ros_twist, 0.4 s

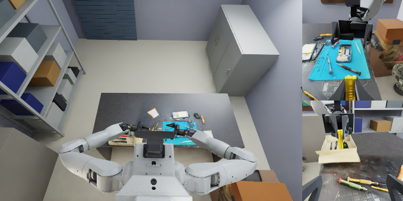R 429 -116 148, 18 98 -7, 98 -18 0, 87. L 423 34 165, -1 -99 -16, -100 1 0, 12. Camera -118 12 1424, 55 1 -83, 1 -100 0

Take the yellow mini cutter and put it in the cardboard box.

right_twist: {linear: {x: -0.008, y: -0.103, z: -0.008}, angular: {x: -0.30, y: 0.08, z: -0.30}}
right_gripper: {position: 0.088}
left_twist: {linear: {x: -0.015, y: 0.056, z: -0.017}, angular: {x: 0.43, y: 0.00, z: 0.01}}
left_gripper: {position: 0.000}
